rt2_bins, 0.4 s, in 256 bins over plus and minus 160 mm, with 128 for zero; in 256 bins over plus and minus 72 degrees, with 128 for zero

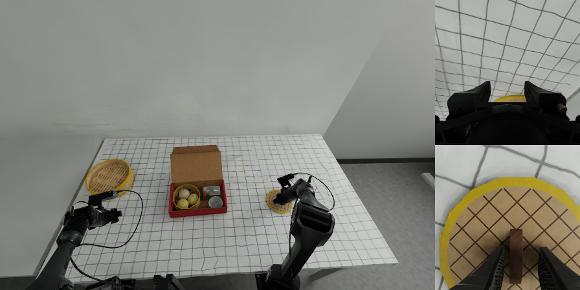R 350 -416 21, 26 9 -96, 35 -94 0, 27. L 244 365 111, 35 10 -93, -26 96 0, 54. Camera -94 -61 910, 68 -4 -73, -4 -100 2

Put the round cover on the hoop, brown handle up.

0 128 128 131 128 128 128 255 128 128 128 128 128 128 116
